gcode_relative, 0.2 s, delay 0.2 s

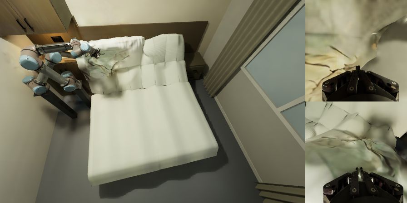R 100 -620 727, 65 -11 -75, -31 86 -40, 10. L 195 -597 357, -69 -57 -46, 35 29 -89, 1. Camera -1232 -929 1695, 49 -16 -86, -24 -97 5

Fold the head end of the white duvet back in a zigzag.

T1 G91 G1 X-11.0 Y0.6 Z3.2 A0.0 B0.0 C0.0 S0.0
T2 G91 G1 X-32.3 Y-5.5 Z-0.1 A-0.6 B1.2 C-1.8 S1.1
